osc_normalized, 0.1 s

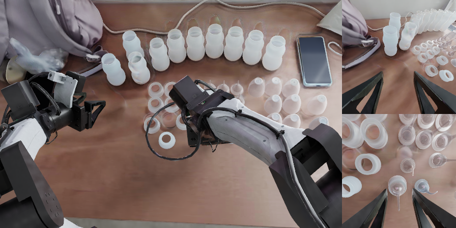R 311 12 37, 22 0 -98, 14 -99 3, 51. L 373 312 92, 69 -42 -59, -42 -89 14, 63. Camera 3 9 839, 41 12 -91, 7 -99 -10

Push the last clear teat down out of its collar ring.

[0.003, 0.005, 0.005, -0.001, -0.011, 0.000, -0.05, -0.064, -0.083, 0.096, 0.048, 0.096, 0.052, -0.30]
